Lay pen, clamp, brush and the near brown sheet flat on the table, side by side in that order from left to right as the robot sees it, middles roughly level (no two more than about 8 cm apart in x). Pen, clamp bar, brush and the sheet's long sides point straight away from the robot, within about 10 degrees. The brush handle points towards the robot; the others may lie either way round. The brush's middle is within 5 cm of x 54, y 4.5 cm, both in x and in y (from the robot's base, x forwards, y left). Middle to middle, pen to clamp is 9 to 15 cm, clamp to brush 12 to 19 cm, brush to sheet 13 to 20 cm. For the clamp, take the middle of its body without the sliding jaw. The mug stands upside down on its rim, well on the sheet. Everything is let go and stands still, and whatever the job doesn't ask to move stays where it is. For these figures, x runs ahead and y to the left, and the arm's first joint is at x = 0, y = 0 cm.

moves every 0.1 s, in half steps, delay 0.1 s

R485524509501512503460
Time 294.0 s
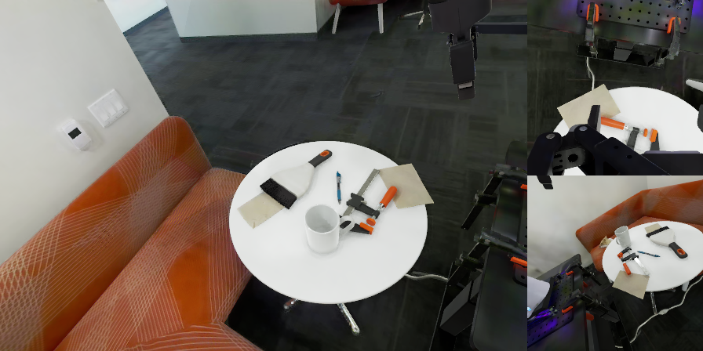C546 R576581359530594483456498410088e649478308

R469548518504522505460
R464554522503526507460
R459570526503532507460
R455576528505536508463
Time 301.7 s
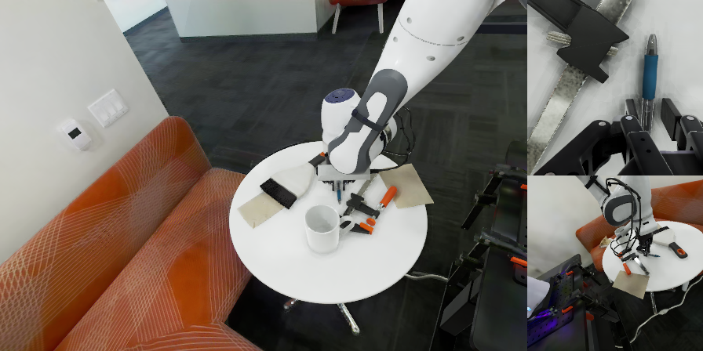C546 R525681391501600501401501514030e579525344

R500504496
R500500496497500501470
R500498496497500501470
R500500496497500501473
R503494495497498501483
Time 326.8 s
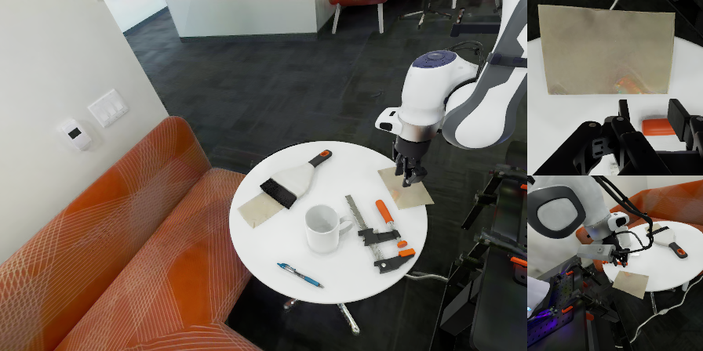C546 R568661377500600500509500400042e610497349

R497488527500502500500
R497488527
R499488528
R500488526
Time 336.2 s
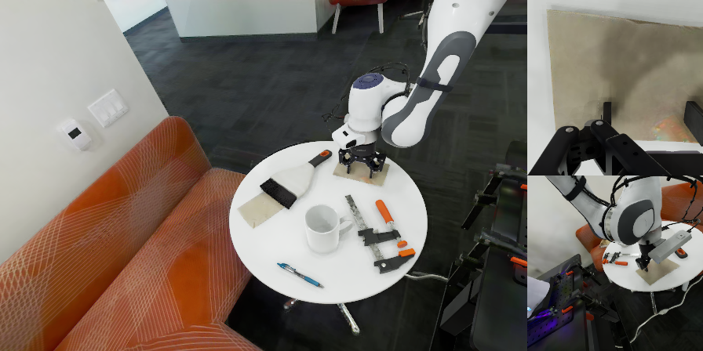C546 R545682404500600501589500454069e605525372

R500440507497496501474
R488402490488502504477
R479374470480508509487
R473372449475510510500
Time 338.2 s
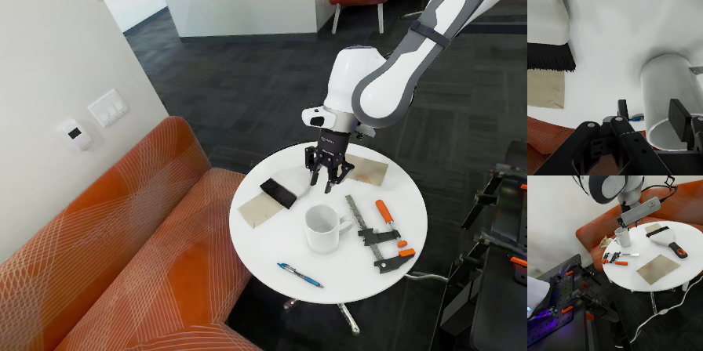C546 R506647364466589469569501427044e614516371

R474460440488510511500
R480464449489508510500
R494470465493504507500
R498472470494504506500
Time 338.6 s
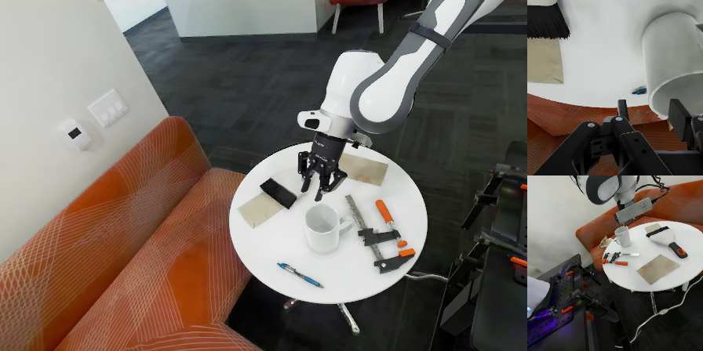C546 R500644357460585466565500424044e614517372

R500474474495504504500
R501474472495502504500
R501474472495502504500
R503474473
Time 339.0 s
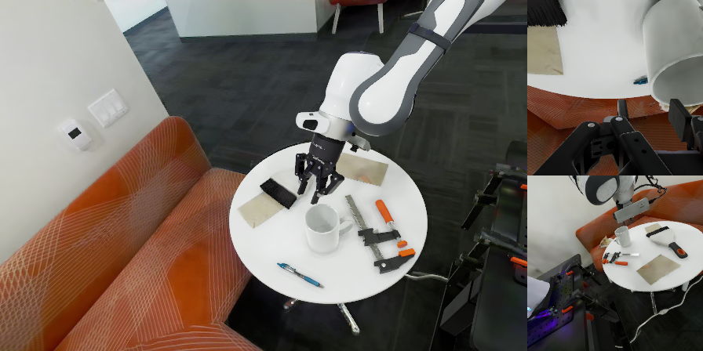C546 R497643355457584465563500423044e614518372

R503474473497502505500
R502476475
R505476477
R509480482
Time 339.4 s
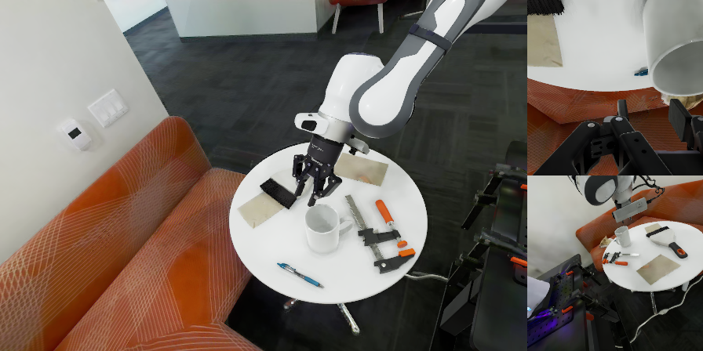C546 R496641353455582465562500422044e613518373

R513480484
R513482487
R515482488
R515484488
R515484488
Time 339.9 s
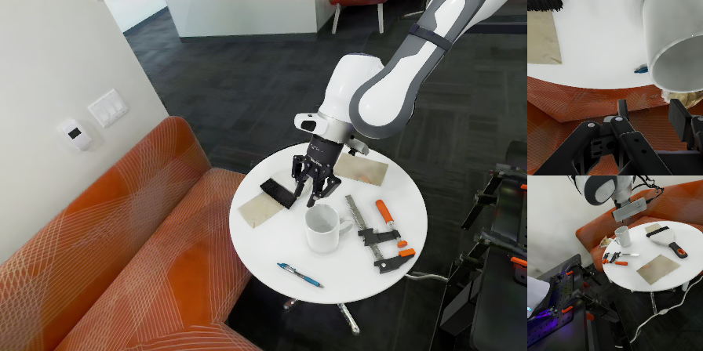C546 R495641353455582465562500421044e613518373

R515484491
R517486496
R515490503
R511494505
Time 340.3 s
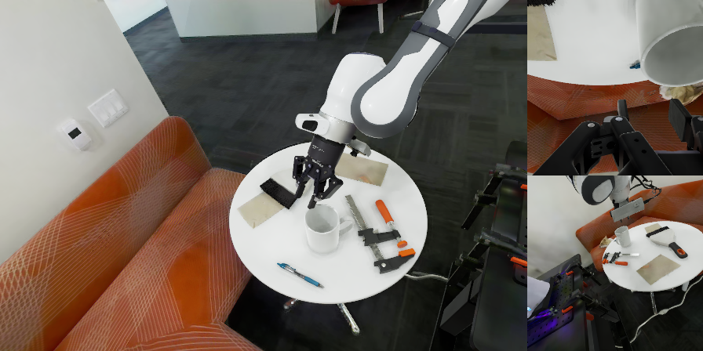C546 R496639351455581464562499421044e614517372

R507496504
hold
hold
hold
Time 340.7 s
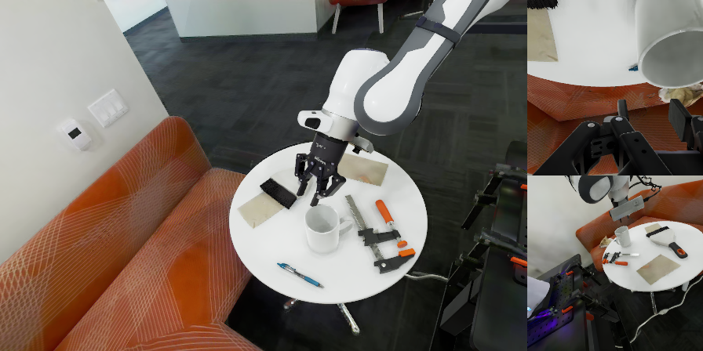C546 R497639351455582465562501422044e615515371

R496502500
R496502500
R496502500
R496502500
R496502500
R496502500
R496502500
R496532500
R496554500
R494558501
R489564502498502503500
R485560505
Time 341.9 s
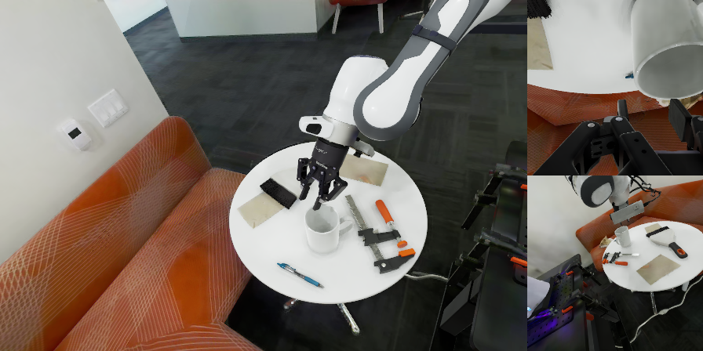C546 R499644351457583464563499422044e613518372

R485556505
R487550506
R487538506
R487532506
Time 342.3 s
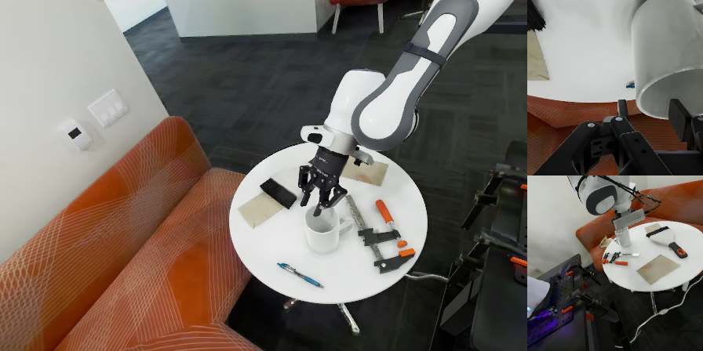C546 R499650351456582463562498422044e611522374

R487530506
R487530506
R490532505
R490532505
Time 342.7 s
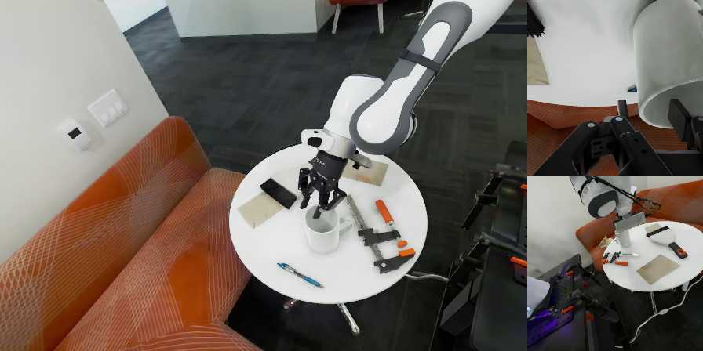C546 R498653351456582463562498421044e610525375

R490530505
R490524505
R490520505
R490516505
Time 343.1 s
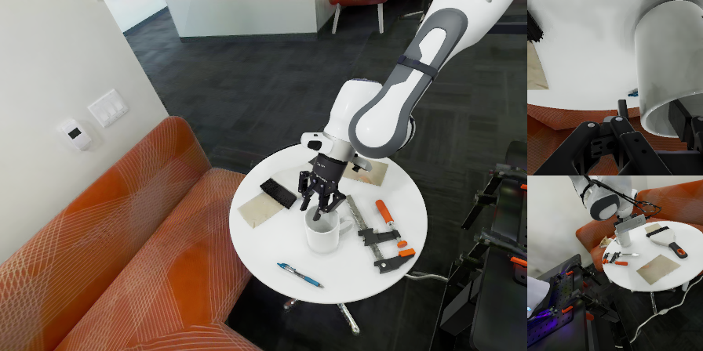C546 R498655351456582463562498421044e609527375

R492514505
R492514505
R492514505
R493512503
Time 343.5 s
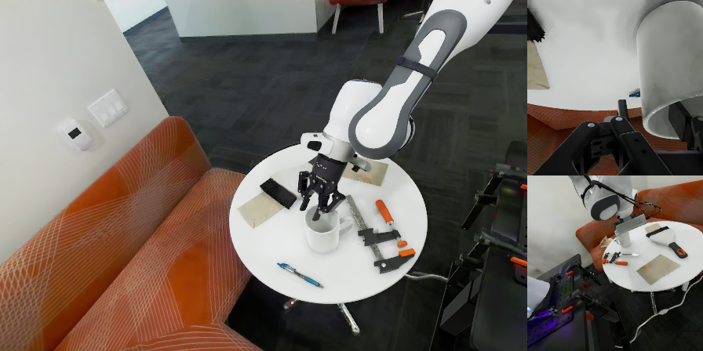C546 R498655351455582463562499422044e609527376

R494508501
R496504500
hold
hold
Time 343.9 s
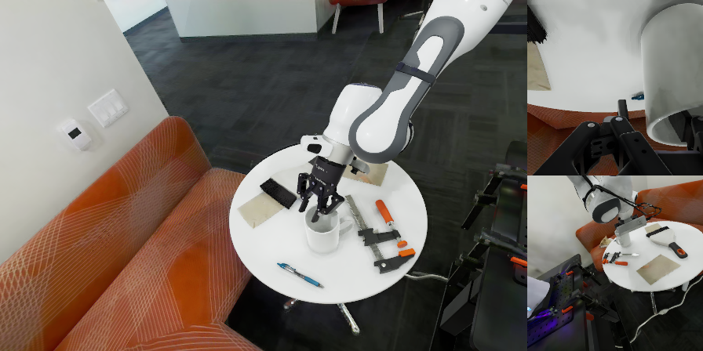C546 R497657351454581464562500422044e608529376

hold
hold
hold
hold
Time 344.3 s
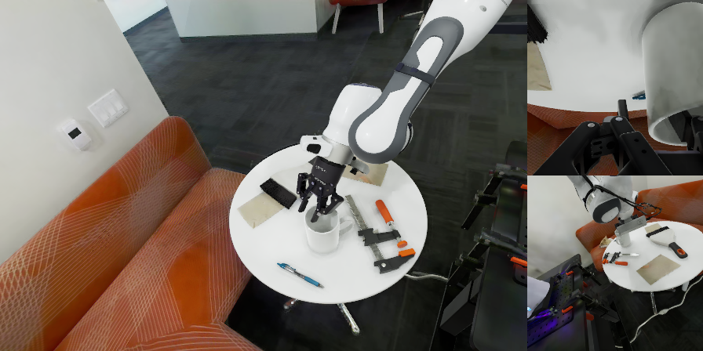C546 R496657351454581464562500422044e608529376

hold
hold
hold
R503498499501500498460
R503498499501500498460
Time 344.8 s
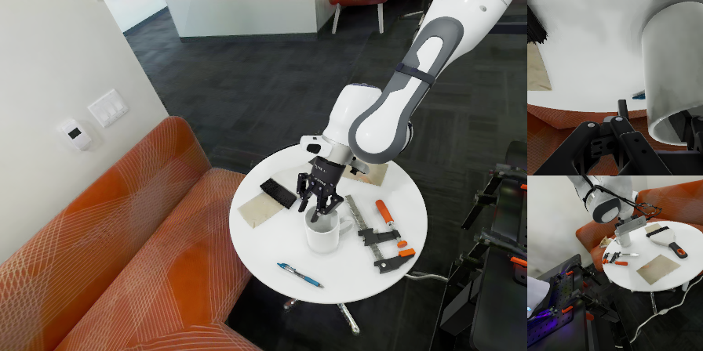C546 R496657351454581464562500421041e608529376

R503498499501498498460
R503498502501498498468
R503498502501500498478
R505498503501500498487
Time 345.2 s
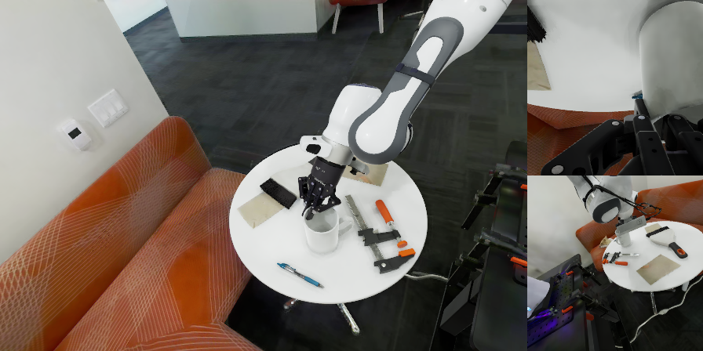C546 R496657351454581464562500421010e608529376

R503498502501500498489
R503498502500500500489
R503498502498500499489
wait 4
R503470499
R503442499
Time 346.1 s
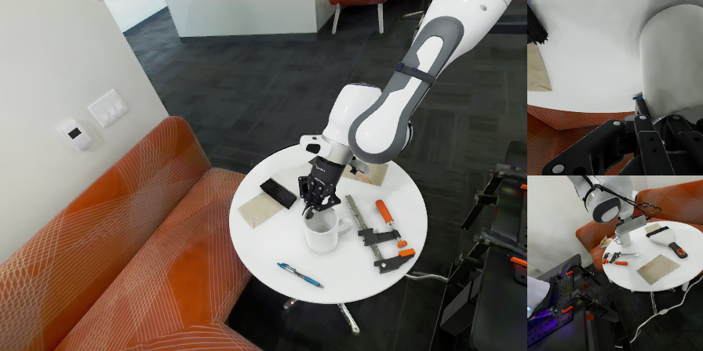C546 R497657352455582464562500421010e608528375

R500418500505500492490
R498402496511500483490
R506414502521502471490
R510430507527502462490
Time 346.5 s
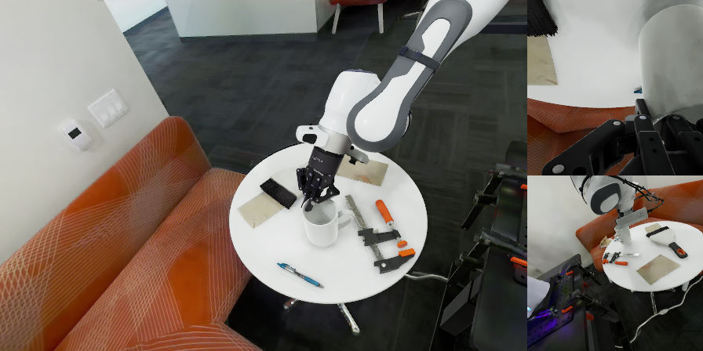C546 R497648354460586467562498422010e608519369

R520452525532504459490
R524468544534504458490
R529480566534504458490
R534490579533504460490
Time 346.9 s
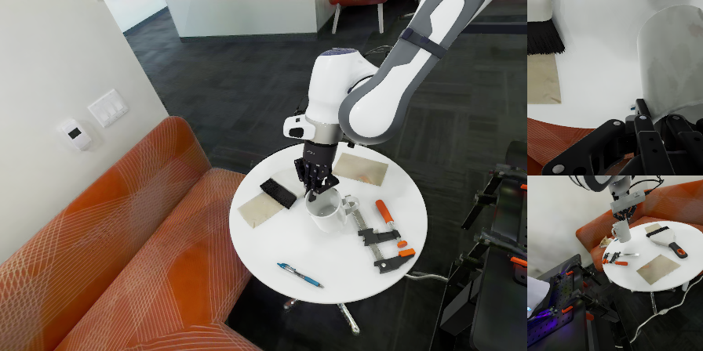C546 R502642358481596482560497420010e602507355

R540500585531504460490
R542508587528502461490
R531512566521500471490
R529516562518500471490
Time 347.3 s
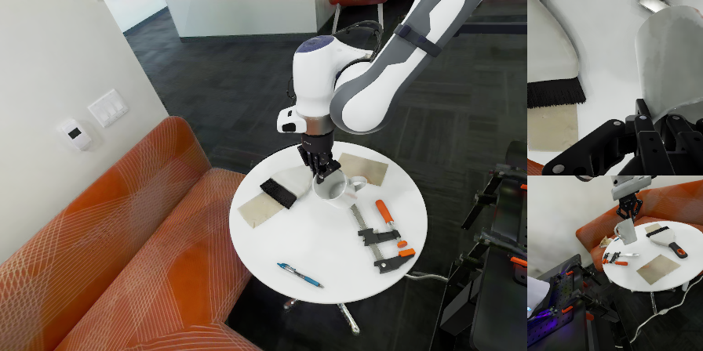C546 R509641372500600497557498418010e599504348

R534520562520500470490
R530522557517498473490
R529528562518498471490
R531534566518498469490
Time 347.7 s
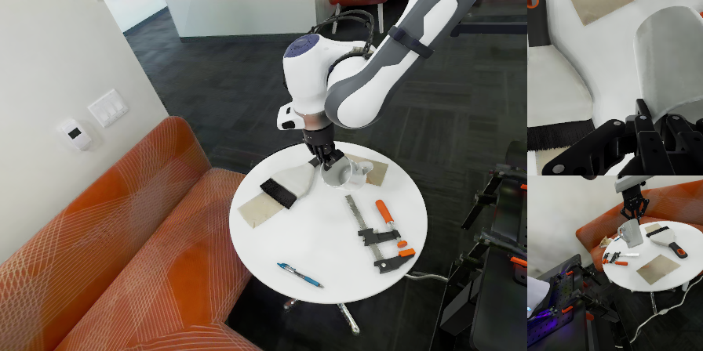C546 R516641382514599507556499417010e596505346

R529540559517498470490
R528546563518498469490
R530550567519498467490
R525548557515496469490
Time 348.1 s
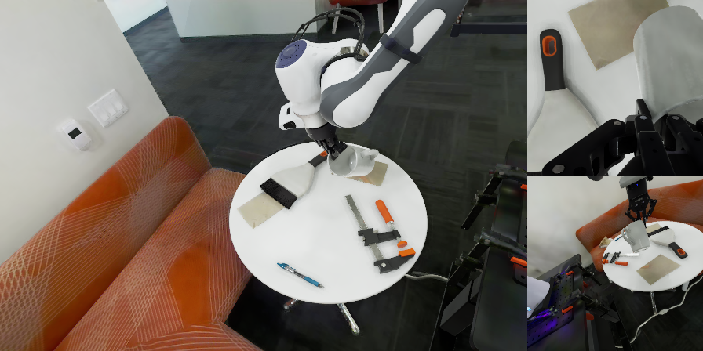C546 R523642393528594517554499416010e593508345

R526552560517496466490
R530556564519498463490
R521552549515496469490
R520560551517496466490
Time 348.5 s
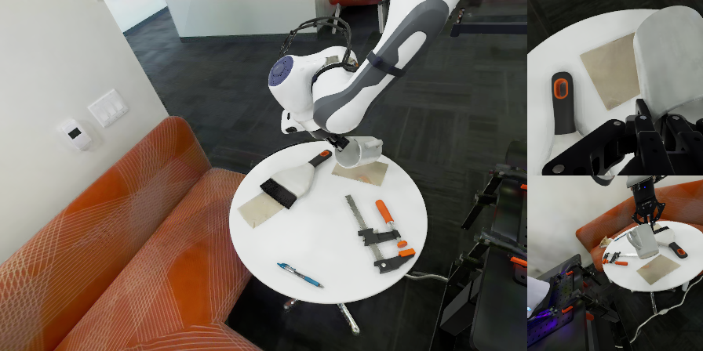C546 R530645403543587526553500415010e587514346

R524564551521498461490
R524572551525498454490
R520584546526498452490
R508596532524496456490
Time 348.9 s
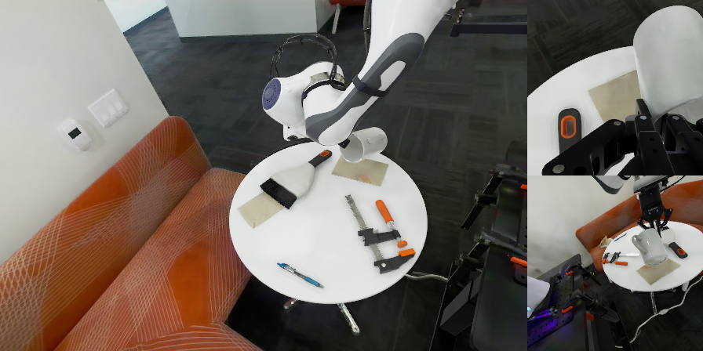C546 R534648410556576533551500414010e581523345

R500604519519496463490
R495588508513496473490
R495582504508496481490
R496572502501496487490
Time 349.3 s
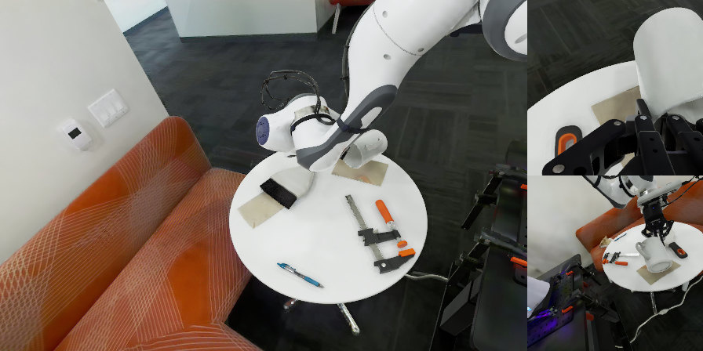C546 R535658412566563540550502414010e574538344

R501564503499494490490
R503560502497494491490
R506558499497494491490
R506556494497494491490
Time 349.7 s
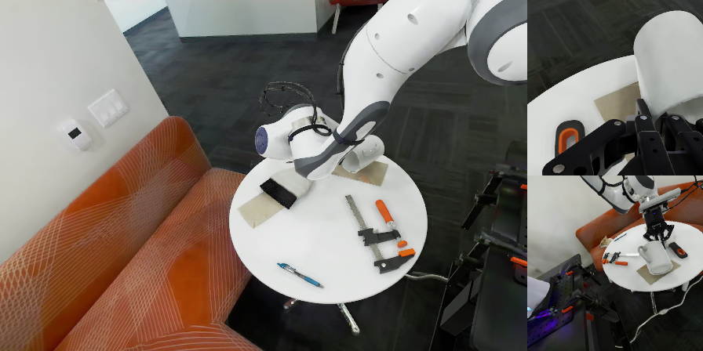C546 R534662413567562541550503414009e572544344

R506556494497494491490
R507556493497494491490
R507556493497494491490
R509554494497494491490
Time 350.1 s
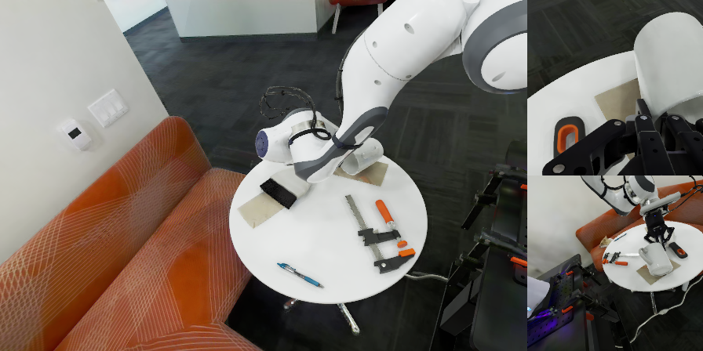C546 R534665414567562541550503414009e572547344

R510548492497494491491
R510542492497496491491
R510538492495496492491
R510536492495494492491
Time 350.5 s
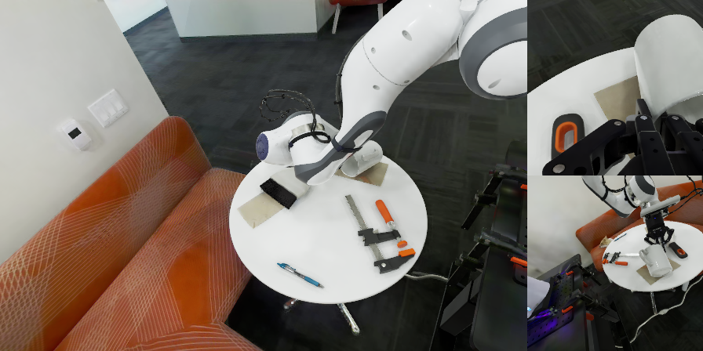C546 R534666414567562541550503414009e571549344

R511536490495494492491
R511534490495496492491
R508532491494496494491
R507530493495498497491
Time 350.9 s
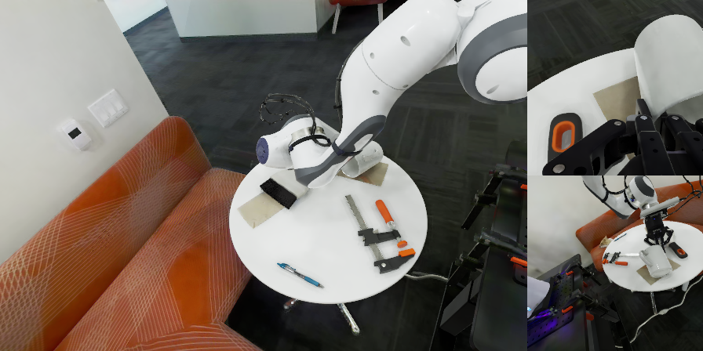C546 R534668413568559543552501415009e571551344

R506526494
R505524496
R505522496
R505522496495502504491
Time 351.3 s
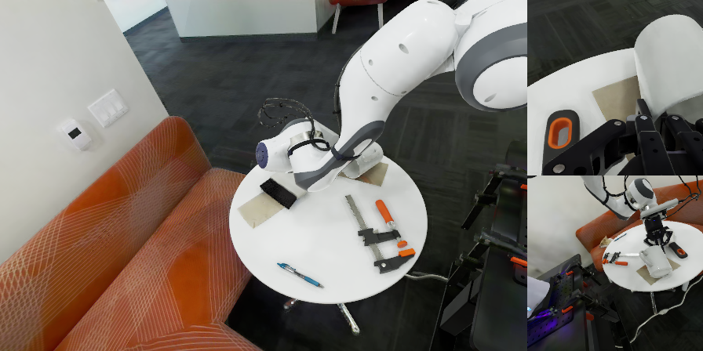C546 R534668413569558543553500415009e570552343

R507522497495502504491
R507522497495502504491
R507522497497502505491
R505522496497504505491
R505522496497504505491
R505520496497504505491
R505520496497504505491
R505520496497504505491
R505520496497504505540
R505520496497504505540
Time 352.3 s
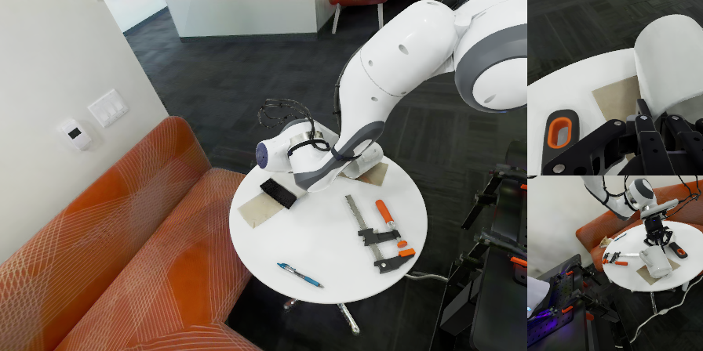C546 R534668413569558543553500415010e570553343

R488504485497502505540
R465476480498502506540
R445440474495502516540
R435412468489500524540
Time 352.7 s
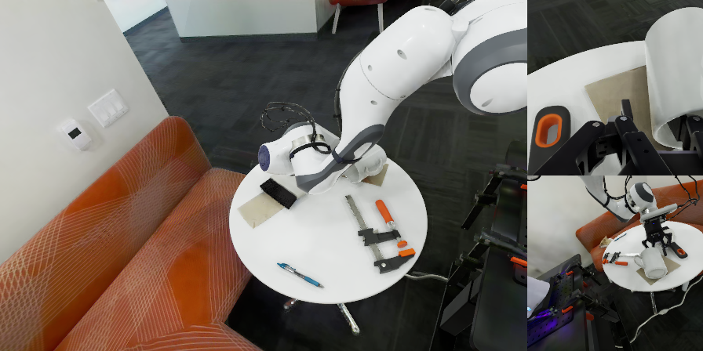C546 R535671412569559542553499415042e571553344

R447396471481500533540
R464388474474500540533
R492386478469500544524
R515386481467498548515
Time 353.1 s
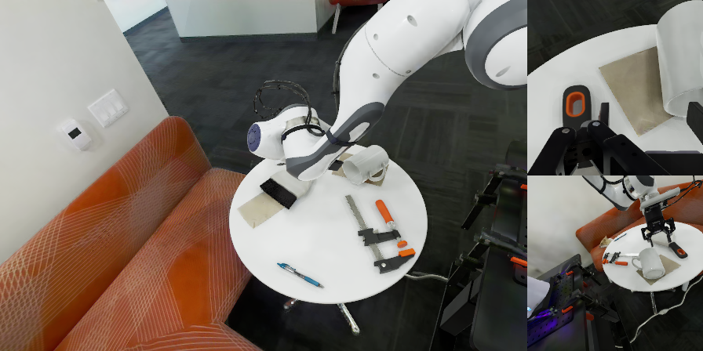C546 R524661410557574535552501414082e574540345

R541394481467496548506
R559404479467496548500
R577420476467496548500
R587434475469496549500
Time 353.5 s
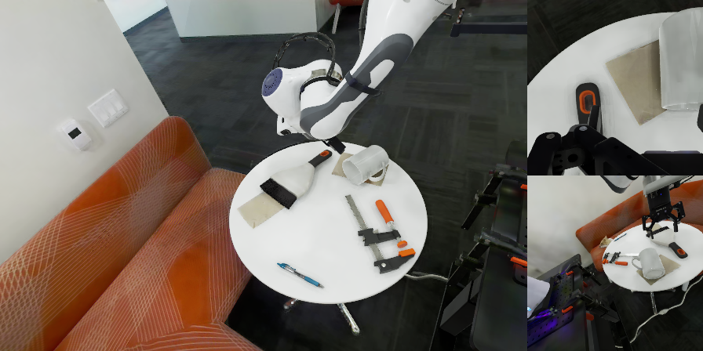C546 R528651413538590522551500414088e587521352

R592448476470494547500
R595456475471494548500
R592462476471494548500
R588466478474494548500
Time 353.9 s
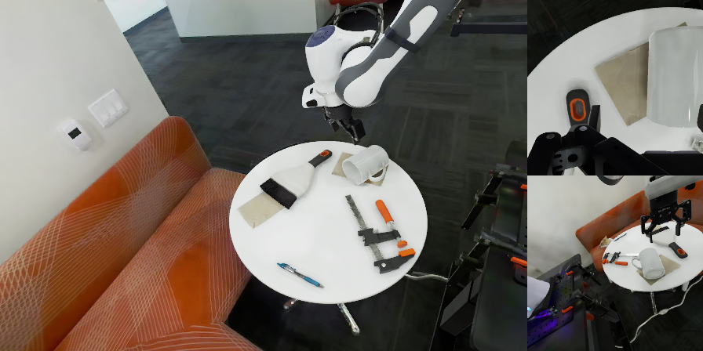C546 R539648415515599506550498414088e602509357

R565466477483494534500
R556468479487494532500
R544472476489492528500
R537474476489492528500
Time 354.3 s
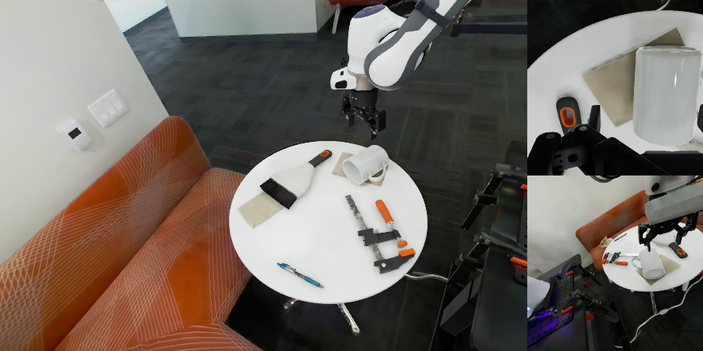C546 R548648416499600497550498414088e614504361

R534474481493494522500
R530478483494494520500
R523482484496494517500
R516486482495494516500
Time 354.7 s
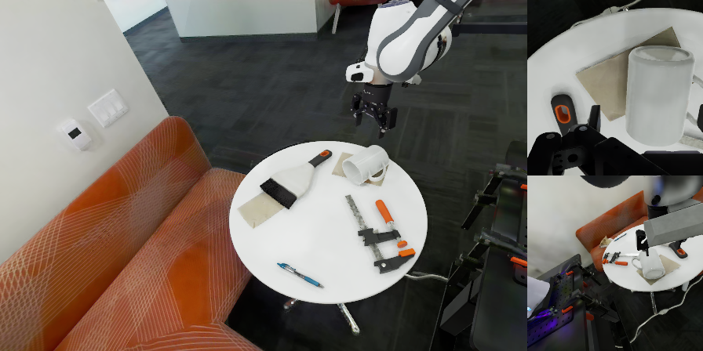C546 R553648416488599490551498414088e622503364

R514490483495494516500
R511496486495494516500
R510500488496494517500
R508500488499494513500
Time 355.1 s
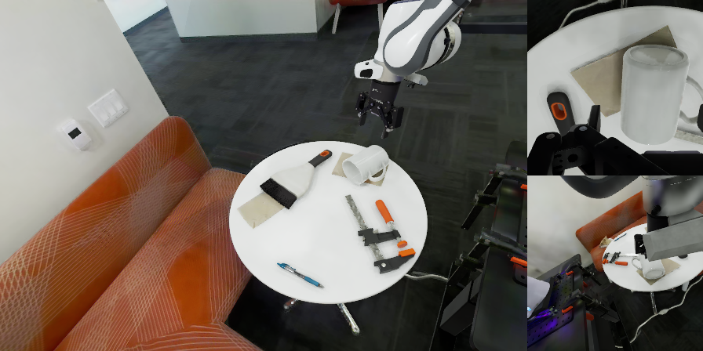C546 R556649415480597485551497414088e627504366

R503496488501494510500
R499490487501494506500
R494486487502494504500
R494484487503494502500
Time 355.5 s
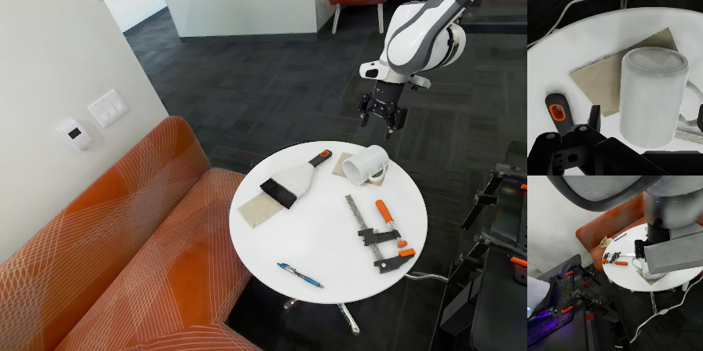C546 R557650415477596484551498414088e630505368

R494484487503494502500
R499486490
R505488492
R510490495
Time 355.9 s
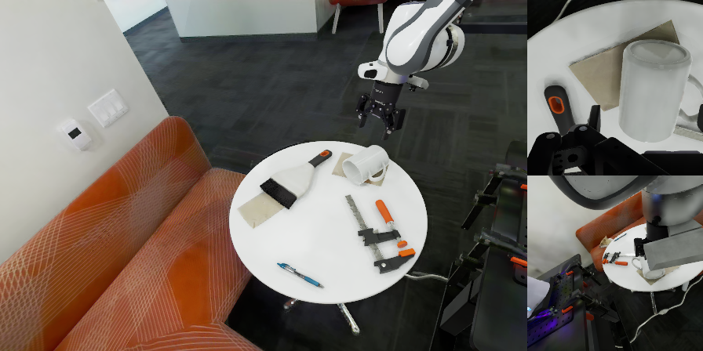C546 R555649414476596484553499415088e630505368

R509490497
R506492499
R503496499
hold
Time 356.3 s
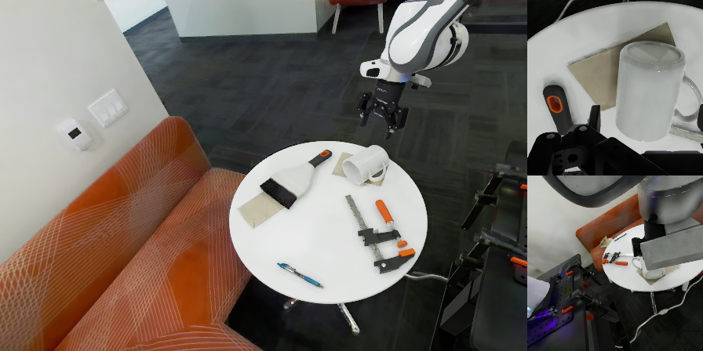C546 R556648414477596485553500416088e630503367

hold
R497504501
R497502501
R496502502
R496502502
R497502501
R496502502
R496502502
R501524491
R505546482
R507570478
R508586477
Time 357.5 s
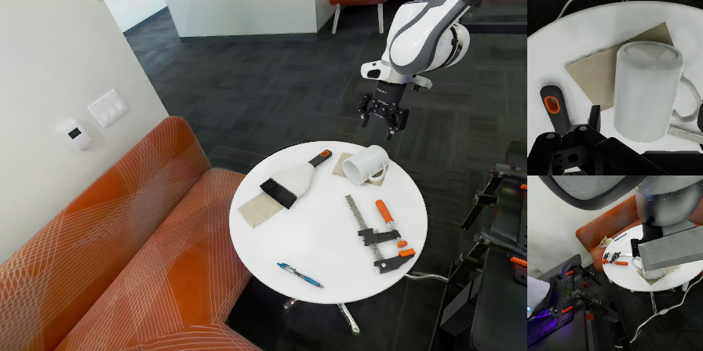C546 R556651412476596484553499415088e630505368

R508594484
R505590492
R504572498
R501562506
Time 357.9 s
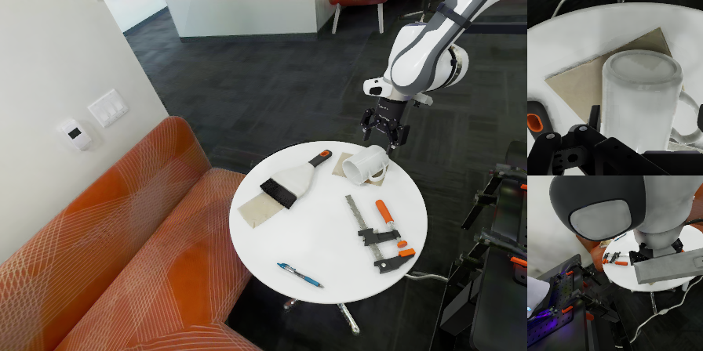C546 R558662408476596484552498414088e628510372

R500552512
R497548515506496499500
R499544513
R497538512
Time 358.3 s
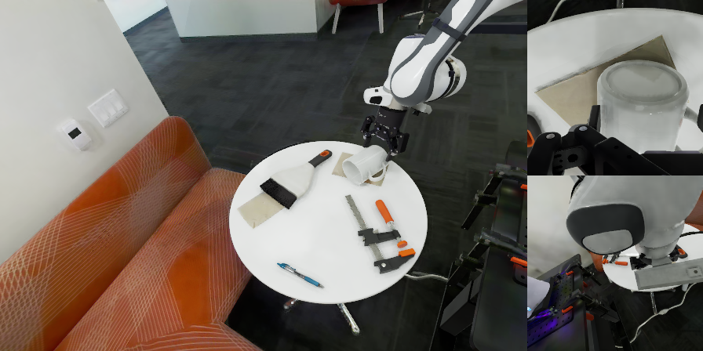C546 R558667408476596484552499414088e627514375

R498536511
R498534511
R500536512
R501536510
